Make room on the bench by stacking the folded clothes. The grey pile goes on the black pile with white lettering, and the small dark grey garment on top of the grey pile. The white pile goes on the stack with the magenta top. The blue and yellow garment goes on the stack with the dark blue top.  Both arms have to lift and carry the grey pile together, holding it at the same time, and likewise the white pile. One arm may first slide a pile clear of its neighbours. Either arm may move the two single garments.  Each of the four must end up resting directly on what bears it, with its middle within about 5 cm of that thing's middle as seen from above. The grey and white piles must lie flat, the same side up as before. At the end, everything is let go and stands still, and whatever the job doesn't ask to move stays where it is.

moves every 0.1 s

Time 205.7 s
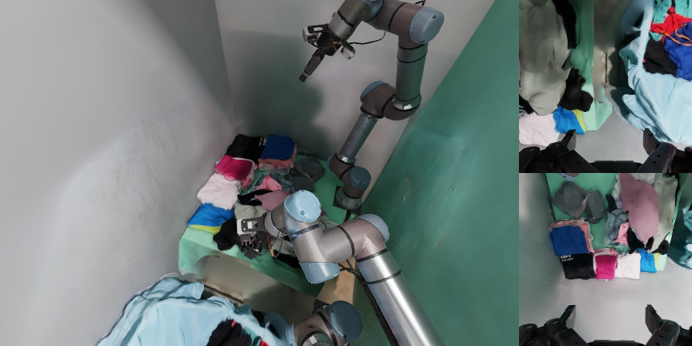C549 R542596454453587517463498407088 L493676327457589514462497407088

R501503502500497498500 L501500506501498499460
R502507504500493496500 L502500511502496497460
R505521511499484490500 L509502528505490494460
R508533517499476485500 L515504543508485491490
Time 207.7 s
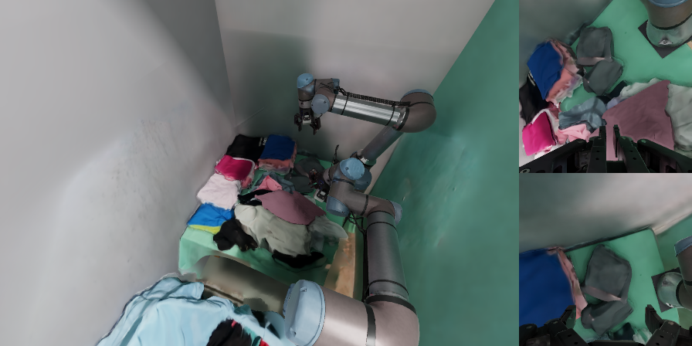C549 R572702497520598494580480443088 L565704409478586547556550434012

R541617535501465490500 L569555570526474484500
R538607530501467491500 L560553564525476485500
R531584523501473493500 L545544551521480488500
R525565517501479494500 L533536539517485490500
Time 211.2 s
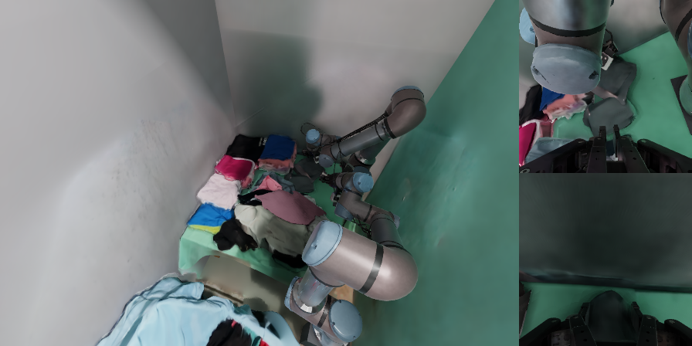C549 R595767516523591534595487470056 L583721430477573564578553467012

R499500500500500500460
R499500500500500500460
R499500500500500500460
hold
hold
hold
hold
R499500499
R499499499
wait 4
R502500498500502500490 L502505502500499499500
R505500498500505500490 L503509505
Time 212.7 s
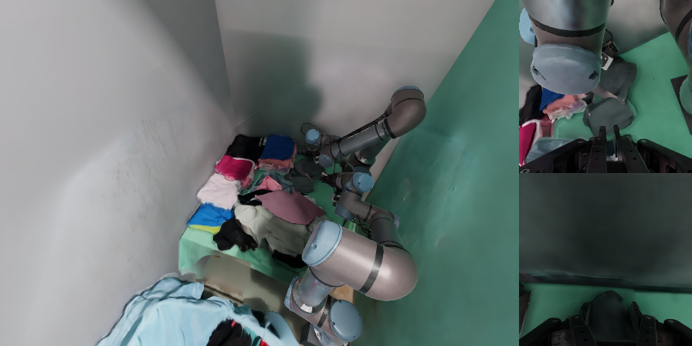C549 R595767516523591534594487470055 L583722430477573564578553468012

R513500495501512500490 L508521513500498497500
R520500492501519499490 L512531521501497495500
R527500488502526499490 L517545530501496493500
R531500485502531498490 L521555537502495492500
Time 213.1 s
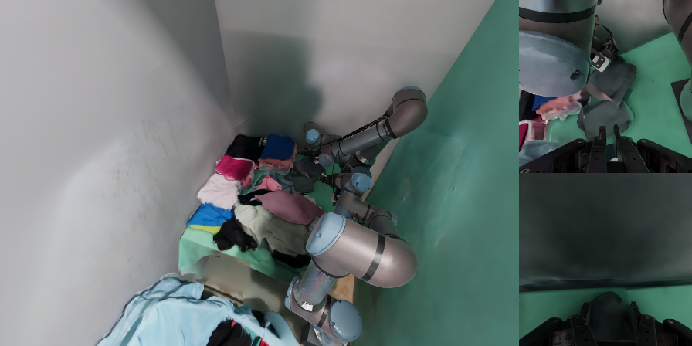C549 R599767515528591532589488457053 L586728435478574564581551470012

R531500482503534498490 L523562542502494491500
R530500480503536498490 L524566545502493490500
R500500500500500500490 L500500500500500500500
R500500500500500500490 L500500500500500500500
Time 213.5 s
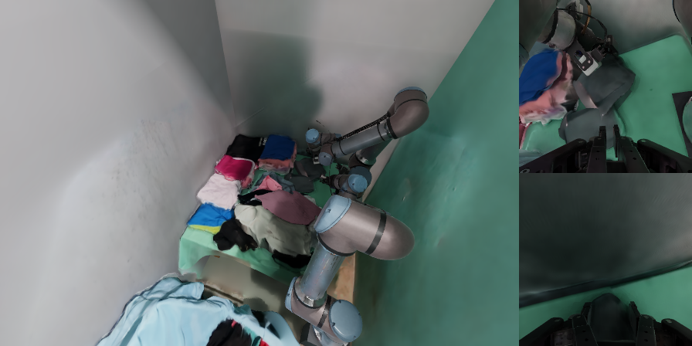C549 R602767513533590529582488443051 L590739443479574564585546474012

R496499503499494500490 L496489492
R496499503500495500490 L497493494
R497499502 L499498497
R498499502 L500499498
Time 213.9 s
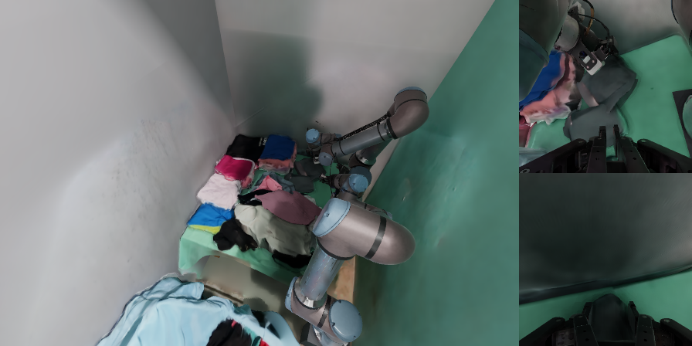C549 R602767513532590529584488447049 L589737441479574564584547473012

R498500501
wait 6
R500499499499501501490
R502499499
R507500496498505501490 L501503503
R512500494498509502490 L501506506500499499500
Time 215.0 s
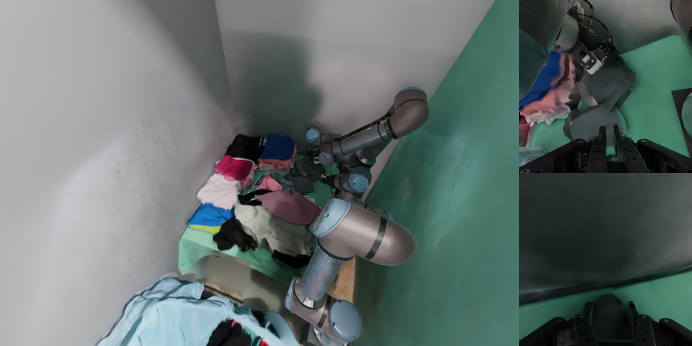C549 R602767514532590529584488447048 L589737441479574564584547473012

R514500492498511501490 L503510509500499498500
R515500492498513501490 L504514513501498497500
R514500491498513501490 L505516515501498497500
R513500492499513501490 L505516515501498497500
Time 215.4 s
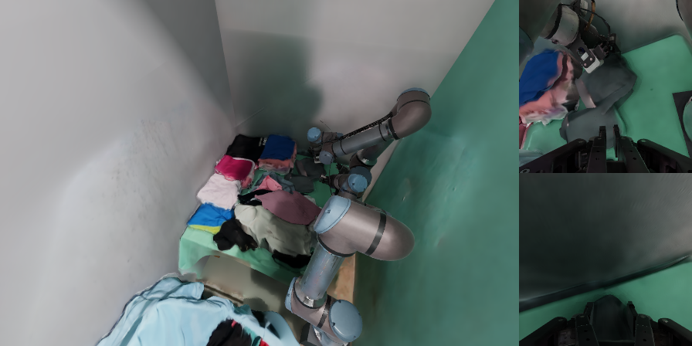C549 R605767512533591525578488438045 L590740443480574564585546474012

R511501492499512500490 L505516516501498497500
R510501492499512500490 L505517517501498496500
R509501492499512500490 L505517518501497496500
R508501492499512500490 L505517518501497496500
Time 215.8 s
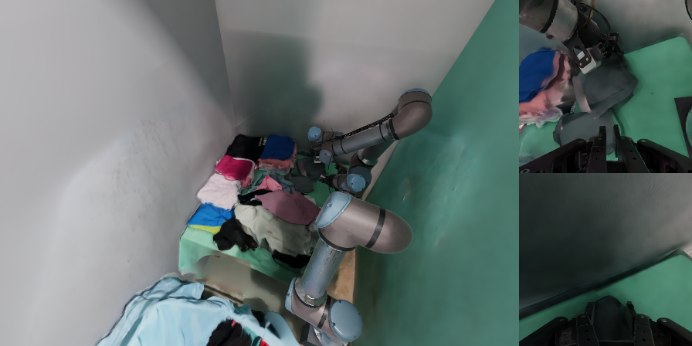C549 R608767511535591521571489431044 L591744447480574564587544476012

R507501493499511500490 L504517517501497496500
R507501492499511500490 L504516518501498497500
R506501492499512500490 L503515519501498496500
R506501492499512500490 L503515520501498496500
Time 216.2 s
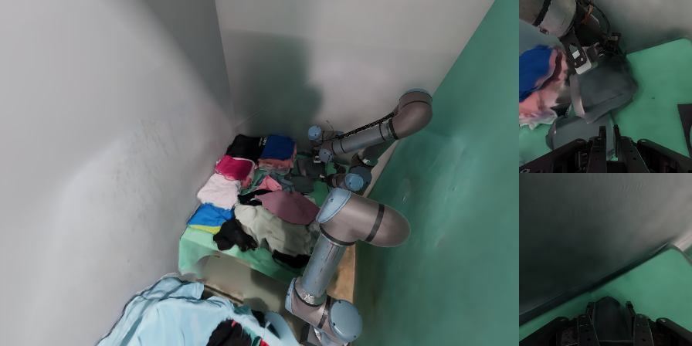C549 R609767509537591518566489425042 L592747451481574564588542478012

R506501491499513500490 L502515521501497496500
R505501492499511500490 L502513519501497496500
R504501492499511500490 L501512519501497497500
R503501492499510500490 L501510519501498497500
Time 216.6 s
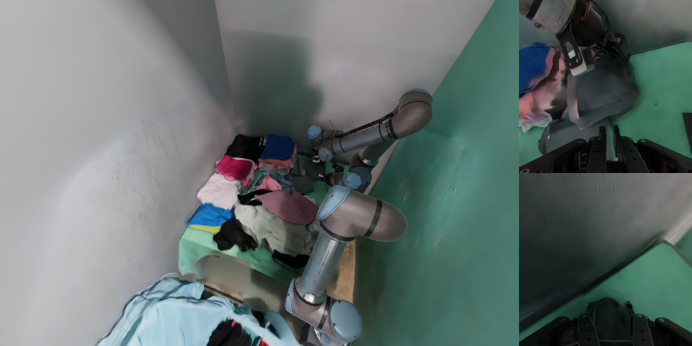C549 R610767508538591514557489419041 L593751456482574564590539480012

R503501492499510500490 L500509519500498497500
R503501492499509500490 L500508519500498497500
R502501492499508500490 L500508518500498497500
R502501493499508500490 L500508516500498497500
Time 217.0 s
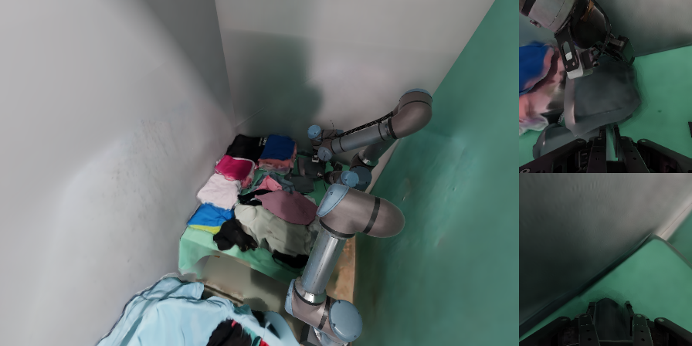C549 R611767507539591511551489415039 L593752460483574564591537481012

R502501494499506500490 L500507513501498497500
R501501494499505500490 L500506512501498497500
R501501495499504500490 L500505511
R500501495499503500490 L500505511
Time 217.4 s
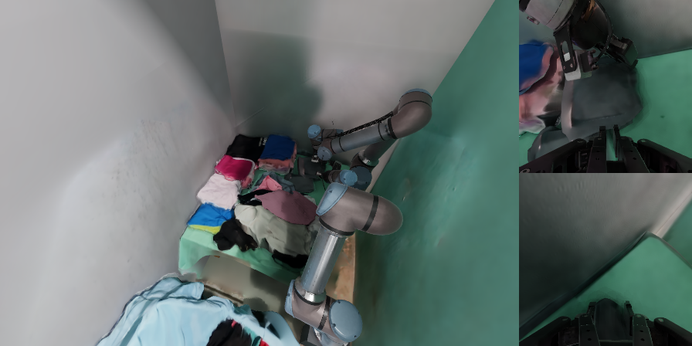C549 R611767506540591510547489413039 L593754463483574565592535483012

R500501496499503500490 L499504510
R500501496 L499504509500499498500
R500501496 L499504509
R500501496499502500490 L500504508
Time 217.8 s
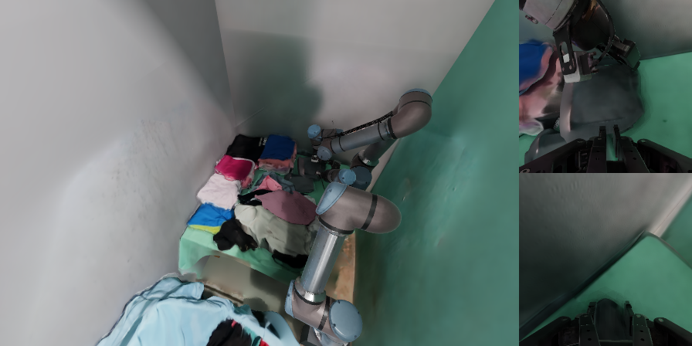C549 R612767506540591509546489412039 L593754465484574565592534484012

R500501496 L500504507
R500501496 L500504507
R500501496499502500490 L500503506500499499500
R500501496 L500503506
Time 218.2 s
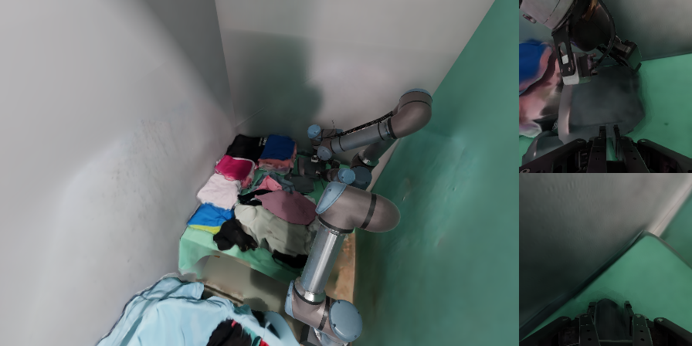C549 R612767506540591509545489411039 L593755466484575565593534484012

R500501496 L500503505
R500501497 L500503504
R500501497 L499503504500499499500
R500501497 L499503504
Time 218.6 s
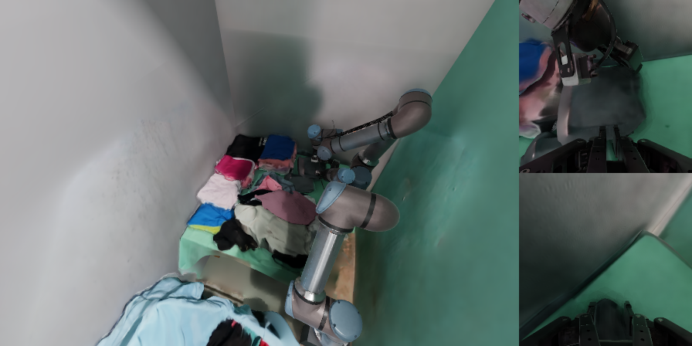C549 R612767505540591508544489411038 L593755467484575565593534484012

R500501497 L499503504
R500501497 L500502505
R500501497 L500502505500499499500
R500501497 L500502505
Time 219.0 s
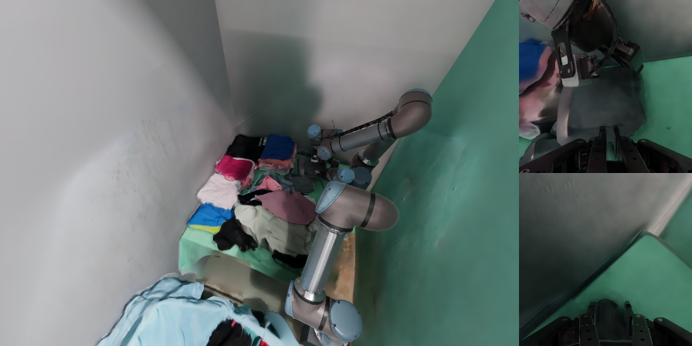C549 R612767505540591508544489411038 L593756468484575565593533485012

R500501497 L500503505
R500501497 L500503504
R500501497 L500503503
R500501497 L499502502
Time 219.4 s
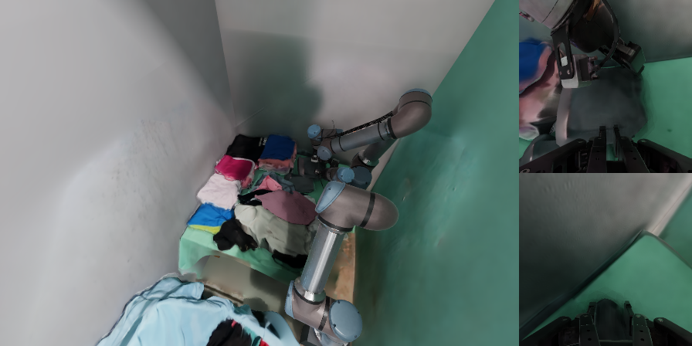C549 R612767505540591508544489411038 L593756469484575565593533485012

R500501497 L499502501
R500501497
R500501497
R500501497
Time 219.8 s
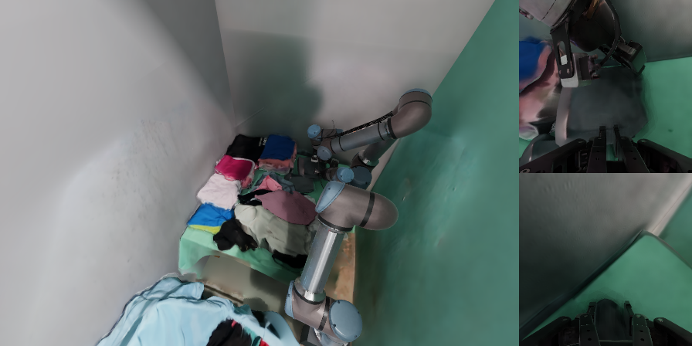C549 R612767505540591508544489411038 L592757469484575564593532485012

R500501497
R500501497
R500501497
R500501497
R500501497
R500501497
R500501497
R500502497499501500540 L502501501501499496500
R500503497499501500540 L504503502501497493500
R498502496499499499540 L508509504501493484500
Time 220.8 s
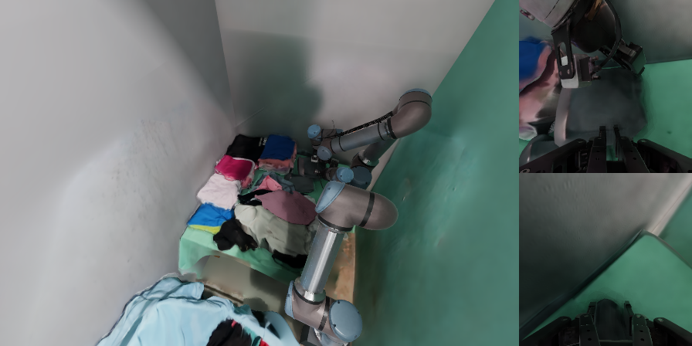C549 R612767505540591508544488411043 L593757470486575565594530486012

R497502496499497497540 L510515505501489476500
R495501496500494495536 L513520507502487471500
R493500496500491492521 L514522509502485469500
R491499496500489491508 L512523508502488474500
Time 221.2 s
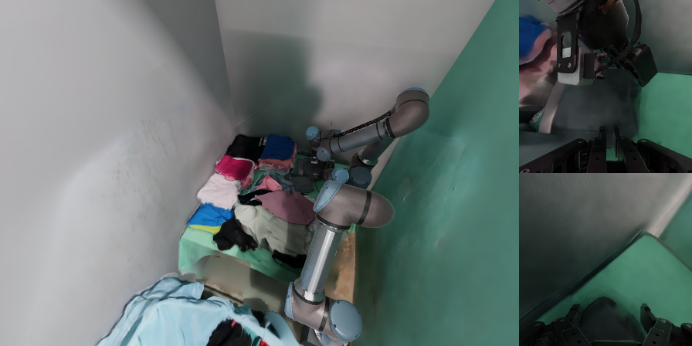C549 R611767504543590509547486413081 L596761471495576565600509496012

R490498495501488491506 L509523508501491480500
R492498496501490493500 L506520506501494487500
R494499497501492494500 L503516505500497493500
R496499498500495496460 L501511505500498496500
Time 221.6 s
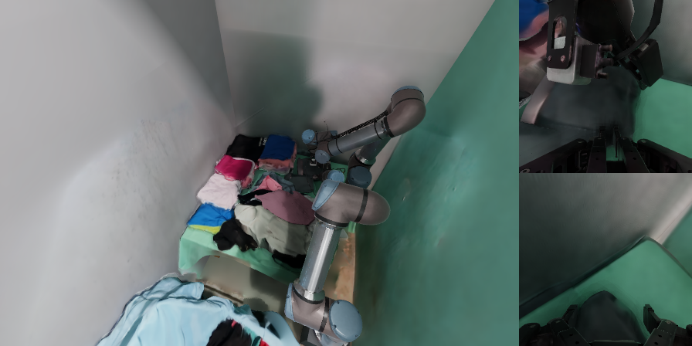C549 R609767503548587513553483417084 L597765472501576566600496502012

R497499499500497498460 L500507505
R498499500500499499460 L500504507
R498498500 L500501508
R499499500500500500460 L500501508
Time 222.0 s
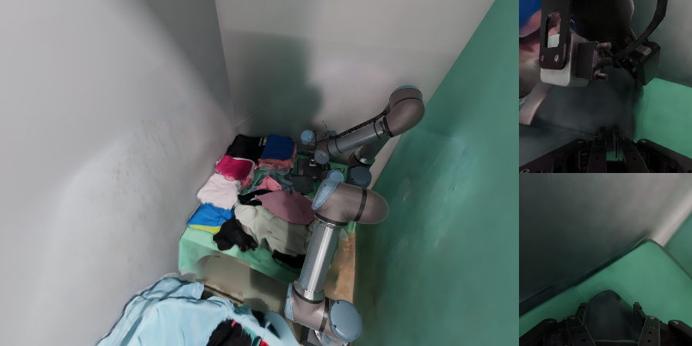C549 R609767503549586515555483418061 L598766474502575566600495503012

R500499499500500500460 L500501508
R500500499500500500460 L500501506
R500500499500500500460 L500501504
L500501503
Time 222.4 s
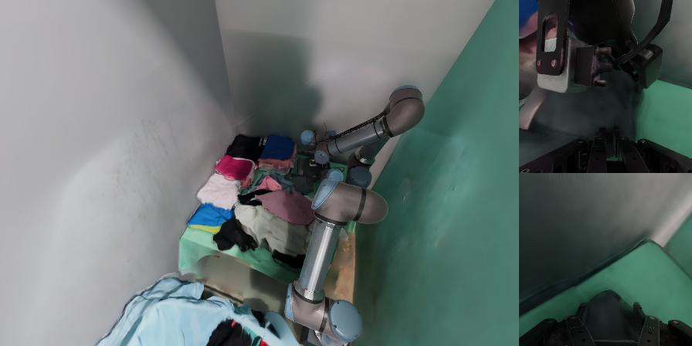C549 R609767503549586515555483418061 L597766475502576566600495503012

hold
hold
hold
hold
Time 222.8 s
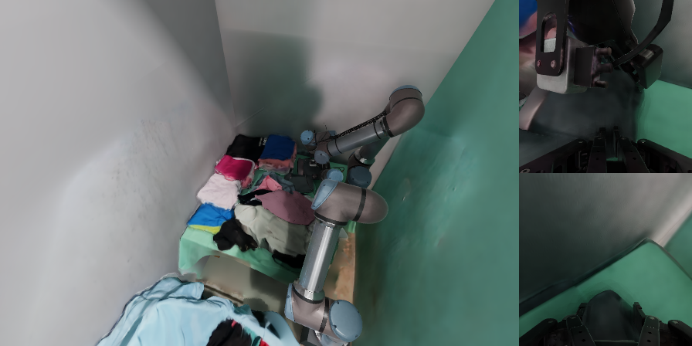C549 R609767503549586515555483418061 L597767475502576565600495503012

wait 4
L500500502
L500500503
L500500503
L499500503
L499500503
L500500503
L500500503
L500500503
L500500503
L499500503
L499500503
L499500502
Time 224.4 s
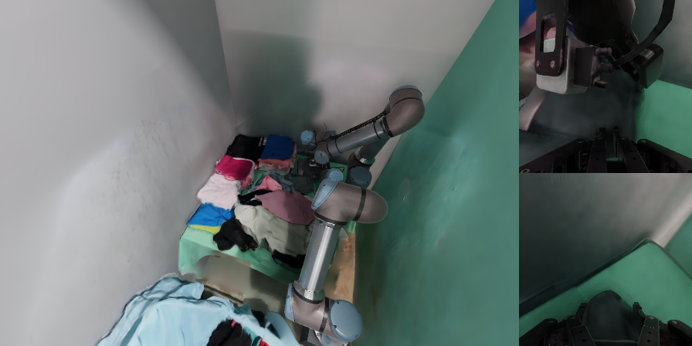C549 R609767503549586515555483418061 L598767476502576565600495503012

R500501498 L500500503
R500501498 L499500503
R500501498 L499500503
R500498498 L499497503
R500495498 L499494502
R499487498 L498486503
R498479497 L497479503
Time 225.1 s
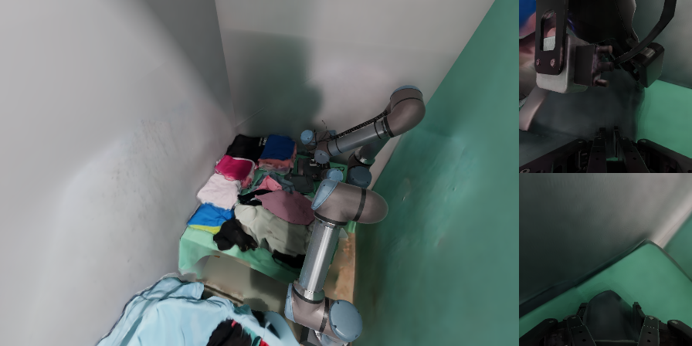C549 R609765503549586515555483418060 L597766475502576565600495503012

R496471498 L495469504
R495465498 L494462505
R492458498 L491453505
R489452498 L489446505
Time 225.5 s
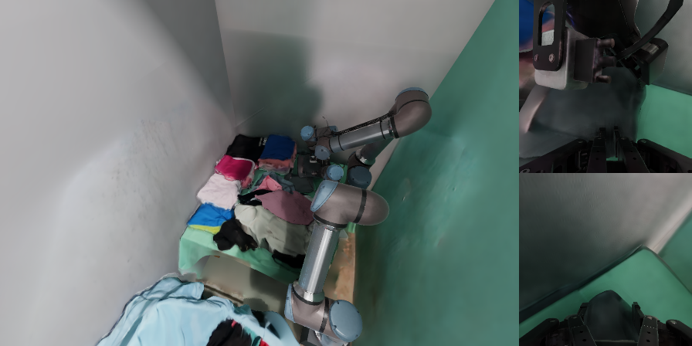C549 R607757503549586515555483418058 L596759476502576564600495503012

R485446499499502500490 L485439506502501500500
R482441499 L481434506
R478437500 L476431507
R474435501 L473428508
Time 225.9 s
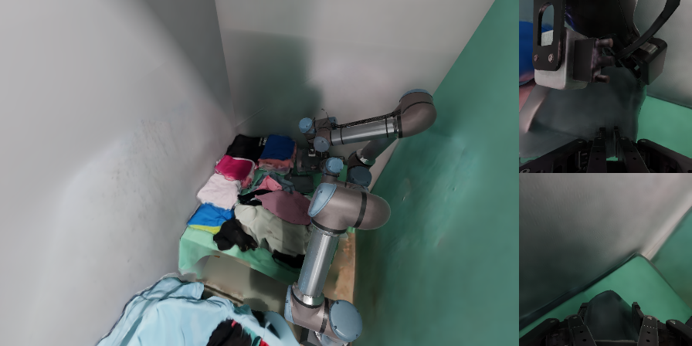C549 R603744504550585515554483418058 L591746476502576565600495503012

R472436502 L470430508502501500500
R470438503 L468432509
R474449502499502501490 L473442508
R478460501 L477453507
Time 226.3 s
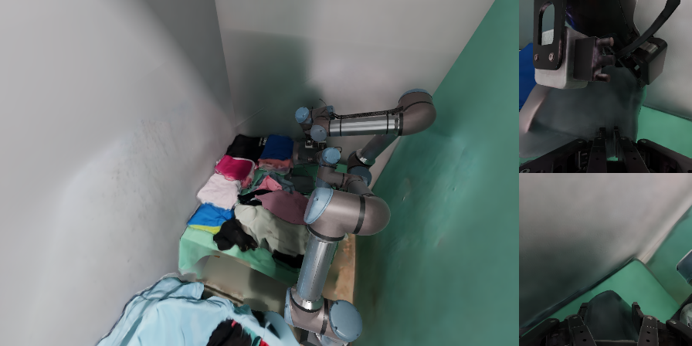C549 R596729505550586515554483417058 L584731478502576565600495502012

R485474500 L485467506
R491485499 L491478504
R495492498 L495485504
R498497497 L498489503
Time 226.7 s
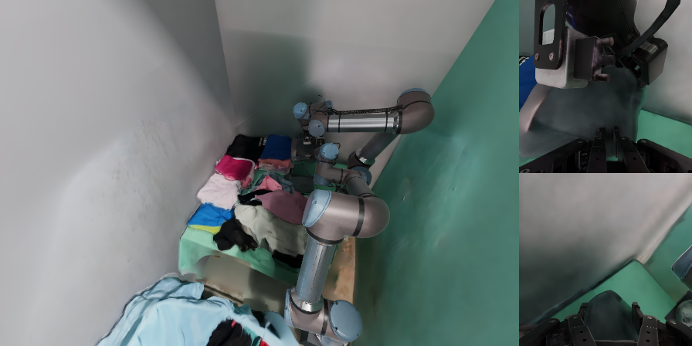C549 R594724506550586514553483417058 L582726478502576565600495502012

R499499497 L499492503
R499500497 L500493502
R500500497 L500493502
R500500497 L500493502
R500501497 L500494502
R500501497 L500494502
R500501497 L500494502
R500501497 L500494502
R500501497 L500494502
R500501497 L500494502
R500501497 L500494502
R500501497 L500494502
R494501499 L495494505501501500500
R489501501 L489494508
R474501508 L474494514
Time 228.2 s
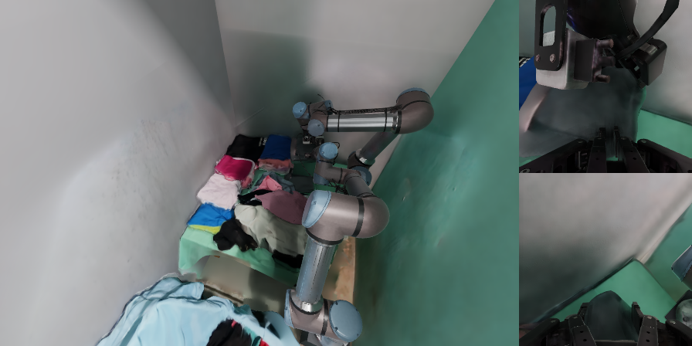C549 R592724506550586514553483417057 L580725479503576565600495501012

R462501514499502500490 L461495521501502500500
R446501521 L444496528
R433501527499503500490 L431496534501503500500
R424501530499503501490 L421497538501503500500
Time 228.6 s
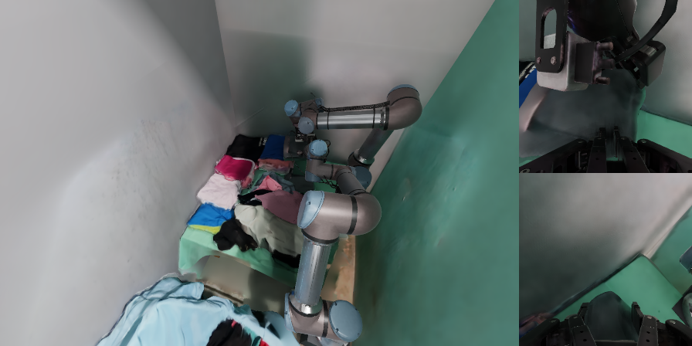C549 R581724511550586514552483416057 L568725483504576565600495500012

R418501532499503501490 L415497539501503500500
R415502534499504501490 L412498541501503500500
R414503534499504501490 L411499541501503499500
R414504534499504500490 L411500541501503499500
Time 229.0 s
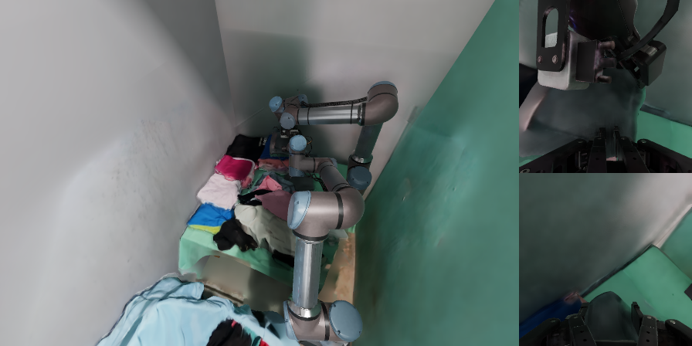C549 R561724519550586512550483415057 L547725492505576565600495498012

R413505535499503500490 L411501541501503500500
R413506535499503500490 L411502541501503500500
R413507534499503500490 L411502540501503500500
R413508534499503500490 L411503540501503500500
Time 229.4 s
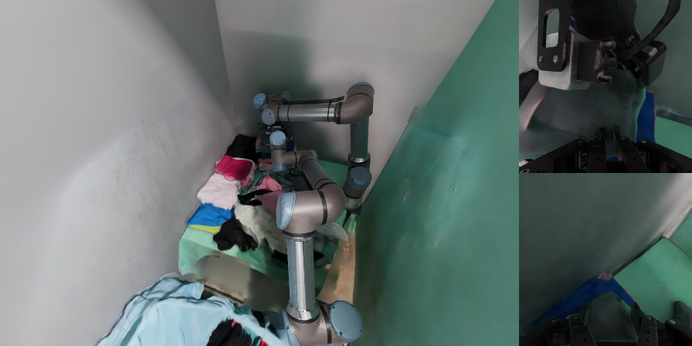C549 R540725528550586511548483414057 L526726502507576565600495495012

R414508534499503500490 L411504540501503500500
R417512532499503500490 L415507538501503500500
R421515530499503500490 L419510536501503500500
R431523526499503500490 L430519532
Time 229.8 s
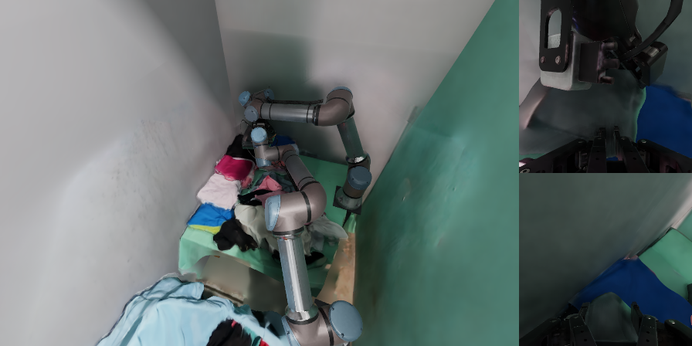C549 R520727537551586510546483413056 L505728510508575565600495493012

R439531523499503501490 L439526528
R451538517 L451534523500502500500
R460544513 L461539519
R471544509 L472540514
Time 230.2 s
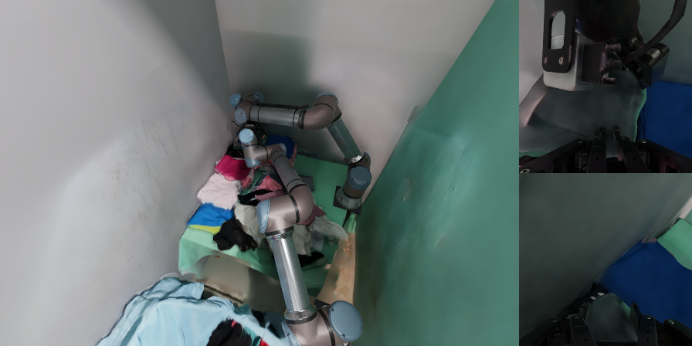C549 R507735542551586509545483412055 L491736516509576565600495492012

R478543506 L480539511
R485538503 L489535507
R491534500 L494531505
R494529499 L498526503
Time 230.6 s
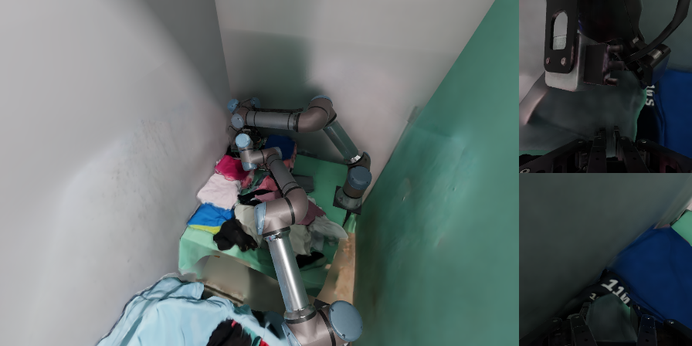C549 R503743544550586509545483412054 L487744517509576565600495492012

R497526498 L501523501
R498521497 L502518500
R499517497 L503514500
R499511497499501500523 L502509496
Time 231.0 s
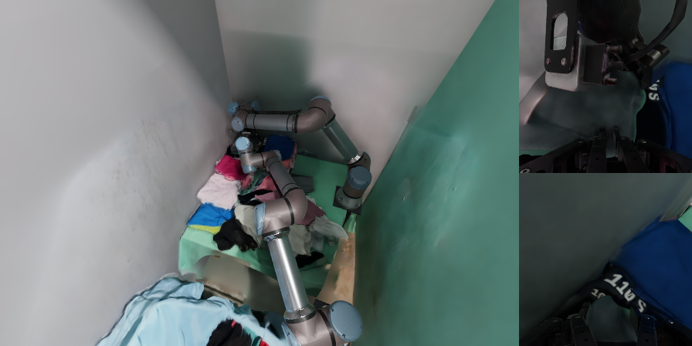C549 R503749544550586509545483412054 L487749517509576565600495492012

R499508498499501500523 L502506493
R499506498499501500523 L502504490
R499504498499501500523 L501500487
R500503499500501500516 L500498489
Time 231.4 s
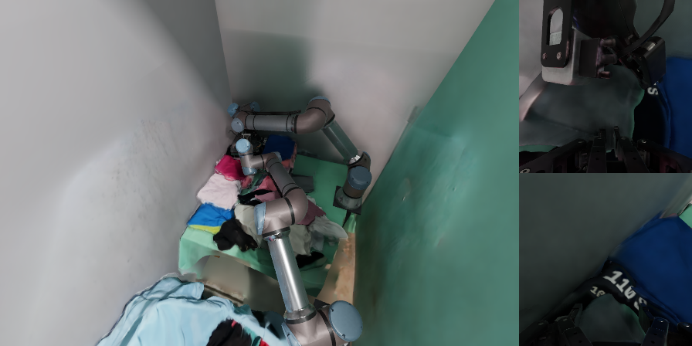C549 R503750543551586508544482412074 L487751516510576565599495491012

L499498492
L499498495
L499498497
L499498499
